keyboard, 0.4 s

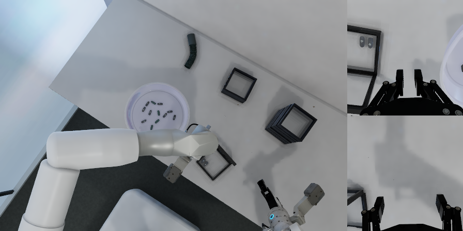R 310 1061 -109, 8 93 37, 63 24 -74, 72. L 70 1081 41, 0 100 0, -80 0 60, 16. Camera 1158, 0 99 13, 100 0 0

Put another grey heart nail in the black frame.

L> a29 r1 w43 q6
